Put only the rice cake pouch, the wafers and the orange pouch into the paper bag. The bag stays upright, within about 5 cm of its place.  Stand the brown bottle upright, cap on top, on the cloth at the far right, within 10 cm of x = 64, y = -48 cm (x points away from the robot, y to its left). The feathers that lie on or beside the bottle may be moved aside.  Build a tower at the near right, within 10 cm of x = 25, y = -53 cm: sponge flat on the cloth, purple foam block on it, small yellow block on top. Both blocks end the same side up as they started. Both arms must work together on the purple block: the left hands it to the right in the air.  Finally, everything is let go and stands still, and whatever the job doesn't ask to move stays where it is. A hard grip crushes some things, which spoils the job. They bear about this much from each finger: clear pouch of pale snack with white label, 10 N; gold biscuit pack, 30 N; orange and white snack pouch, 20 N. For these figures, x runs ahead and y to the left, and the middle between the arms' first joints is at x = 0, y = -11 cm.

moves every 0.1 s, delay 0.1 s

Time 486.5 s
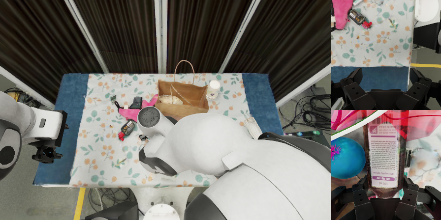C567 R486713308497599512417504444056e534566244 L416646281500600499501499400085e431557165

R502499497500500500489
R502499497
R502499497
R502499497
R502499497
R502499497
R502499497
R502499497
R502499497
R502499497
R502499497
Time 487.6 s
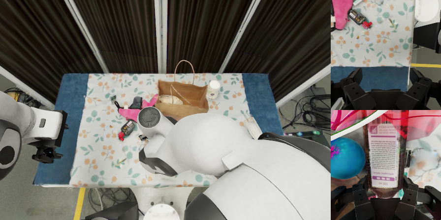C567 R485713308497599512417504444056e534566244 L416646281500600499501499400085e431557165

R503499498
R502499499
R502499500
R501498500
R501498501
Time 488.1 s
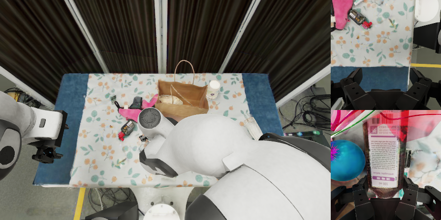C567 R486713307497599512417504444056e534565244 L416646281500600499501499400085e431557165

hold
R500498501
R500498501
R500498501
R500498501
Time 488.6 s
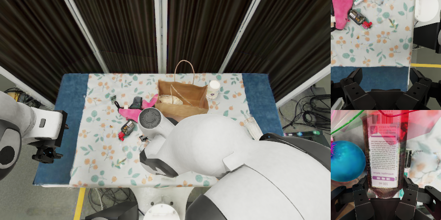C567 R486713307497599512417504444056e534565243 L416646281500600499501499400085e431557165

R499492502504500503490
R498486502509500506490
R496480504514500509490
R494475504517500511490
R489472504518498513490
R485471504518496514490
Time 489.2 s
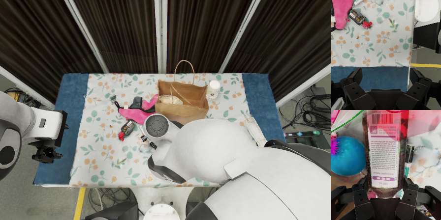C567 R486708309488596526418505443056e532563240 L416646281500600499501499400085e431557165

R481471504518493515490
R480472503518491516490
R479475503516489516490e498504506
R481479506516487515490e505508519
R483484510514485514490e519510532
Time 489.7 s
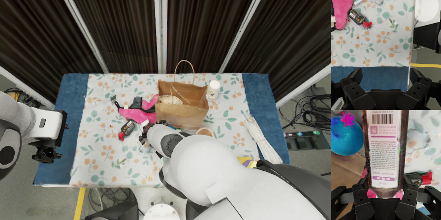C567 R480698308466584541424501435056e529562236 L416646281500600499501499400085e431557165

R485485513513485514490
R492492513509490510490
R494496512506494507490e521509525
R493498509505497506490e507508516
R492501507503499504490e493507509
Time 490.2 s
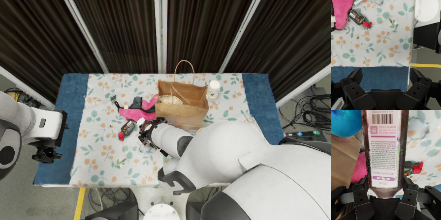C567 R478694310453577543433500426056e539564243 L416646281500600499501499400085e431557165

R491502505503500504490e487507506
R490503504503500503490
R491502505503500504490e489507506
R493503505502500503490e489506505
R497503506e490505504
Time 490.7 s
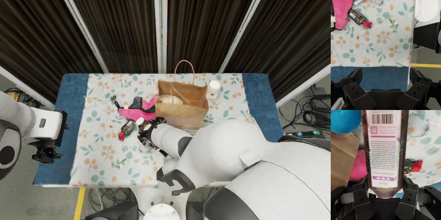C567 R477694310452576543433499426056e540564245 L416646281500600499501499400085e431557165

R498501507e491503501
R497498506502500502490e491502499
R496495503502500502490e493500497
R496494501502499502490e494498495
R497494500e495498495
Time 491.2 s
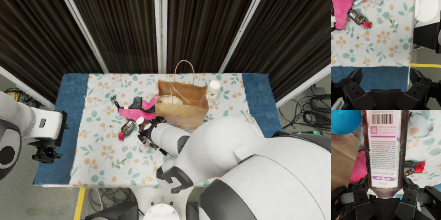C567 R476696311452576543433500426056e539566247 L416646281500600499501499400085e431557165

R499495500e495498495
R500496500e496498495
R500496500e496498495
R499496500e496498495
R499496500e496498495
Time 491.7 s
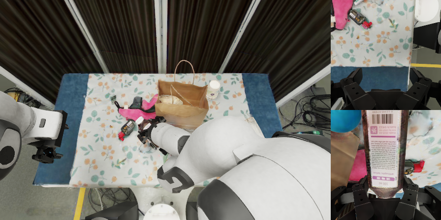C567 R476695311451576543433500426056e538566247 L416646281500600499501499400085e431557165

R500497500e496498495
R500497500e496498495
R500497499e496498495
R500498499e496498495
R501498499e496498495
Re496498495
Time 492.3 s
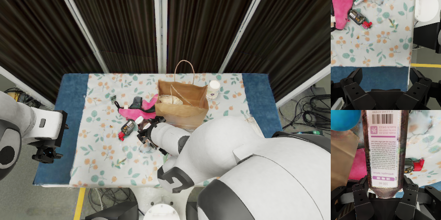C567 R476694312450575544433500426056e538566246 L416646281500600499501499400085e431557165

Re496498495
Re496498495
Re496498495
R501501498e496498496
R501502498e495498496
R501502497e495499496
R502502497e495499496
R498487495498502496490
R496473493496503494490
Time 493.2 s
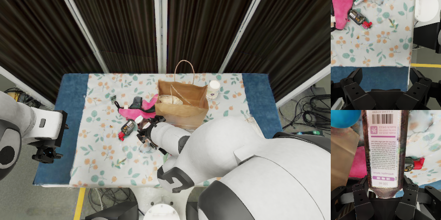C567 R475692312450574545433500426056e540562241 L416646281500600499501499400085e431557165

R497456488495506490490
R502444483495507486490
R520439474497508484490
R535440465497508483490
R548456462496507485490
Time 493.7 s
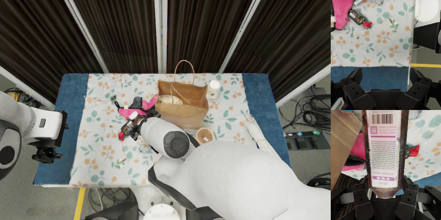C567 R476671308464581546429508430056e546553219 L416646281500600499501499400085e431557165

R554471462495506488490
R553483465494504491490
R542494472494502493490
R541499476493499494490
R543500478492497495490
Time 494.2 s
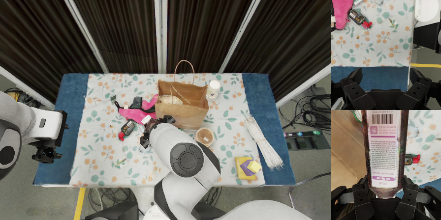C567 R492662299473585546427512433056e561550196 L416646281500600499501499400085e431557165

R547500478491496496490
R538500480492496497490
R538500480493494499490
R539501481493493501490
R545502481492492502490
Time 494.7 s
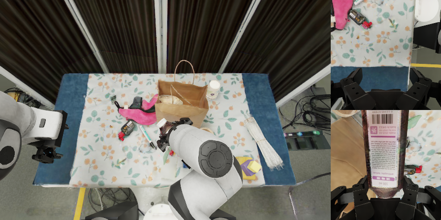C567 R507661296472587541429510430056e574553186 L416646281500600499501499400085e431557165

R537503483493493502490
R536503484494491503490
R536503486495489504490
R540505488495487505490
R533504489496489505490
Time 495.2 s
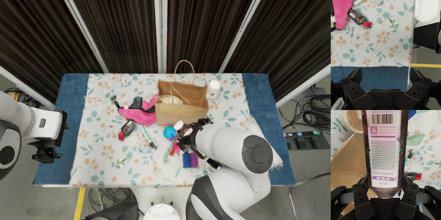C567 R524661294466587536434506425056e587558179 L416646281500600499501499400085e431557165

R533504491497489506490
R534504493499488507490
R540506496500487507490
R533505496499489506490
R535504501501490507490
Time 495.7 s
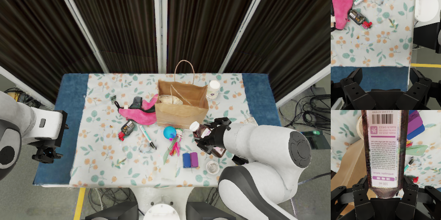C567 R536663294457584533441502419056e596565174 L416646281500600499501499400085e431557165

R537503505502490507490
R543504509503490508490
R535504508502491507490
R533503512503491509490
R532503515504491510490
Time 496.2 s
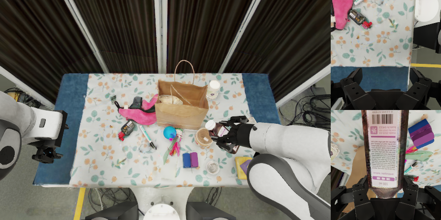C567 R552665298447577536446502416056e606573172 L416646281500600499501499400085e431557165

R535504519504491512490
R529503516503492511490
R528503520504492512490
R528502524505492514490
R531503528507491516490
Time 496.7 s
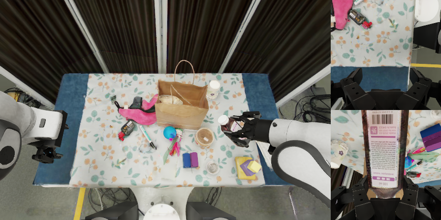C567 R563667304438569538449502414056e615581174 L416646281500600499501499400085e431557165

R525502524505492514490
R524501527506492515490e532537520
R523501531507493516490
R527502535508492517490
R521501528507493514490
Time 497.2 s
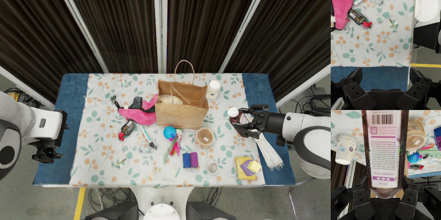C567 R573670314427556539453500412056e625593180 L416646281500600499501499400085e431557165

R521502532507493516490
R521502535508494517490
R523503539509494518490
R524504544510494520490
R522504547511494521490
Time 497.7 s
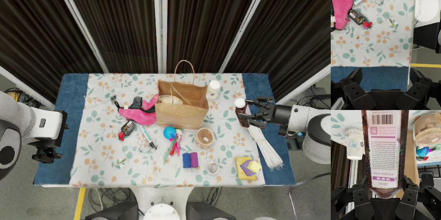C567 R581673327417538540457499410056e634611190 L416646281500600499501499400085e431557165

R520504546511494521490
R519504548512494522490
R518504548512495522490
R517503542511495520490e501542548
R515503538511496519490e498532548
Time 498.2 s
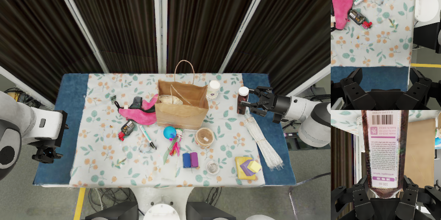C567 R585676343409513539460497408056e637629204 L416646281500600499501499400085e431557165

R514503533510496516490
R514500528509497512490
R514496524509497510490e494508536
R513494517508498508490e495498530
R512495513508498506490
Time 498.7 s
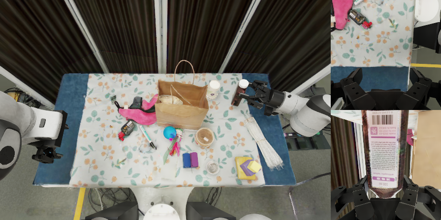C567 R586680352408498538462496408056e636637215 L416646281500600499501499400085e431557165

R512495511507498504490
R512493510507498504490e495488524
R512492511507498504490e494487525
R511494511507498504490
R511494511506498502490
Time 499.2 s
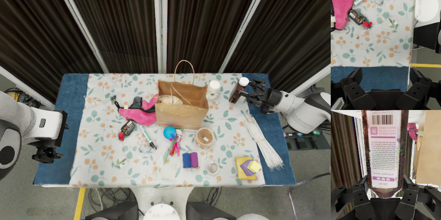C567 R587682355408491538462495407056e635638221 L416646281500600499501499400085e431557165

R511490508506498500490e495485520
R511487505506498500490e496484516
R511487502506498499490
R511487500505498498490
R511486500505498498490
